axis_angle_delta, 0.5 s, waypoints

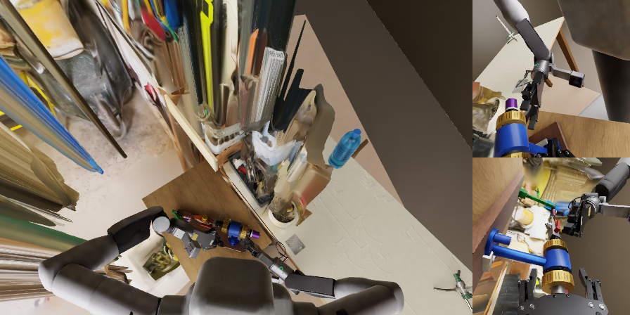R 260 -17 82, 55 82 18, -40 7 91, 70. L 242 72 90, -15 -82 -56, -78 44 -44, 0. Camera 37 12 1202, 47 2 -88, 5 -100 1

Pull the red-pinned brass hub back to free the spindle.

right position: 1.1 0.1 0.6; rotation: 0.28 0.19 -0.94 3.2; gripper: 6.9
left position: 0.0 0.0 0.0
